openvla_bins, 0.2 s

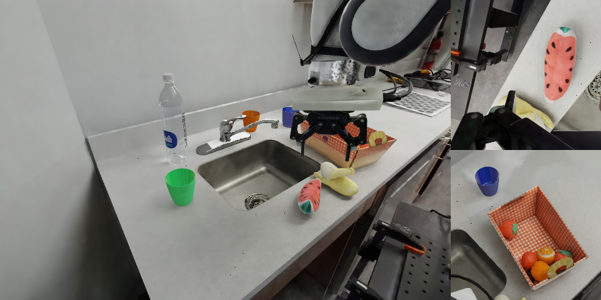R 228 18 513, 12 88 46, -91 -9 41, 88. Camera 431, 0 -86 -51

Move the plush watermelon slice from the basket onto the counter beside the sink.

128 128 128 128 128 128 255
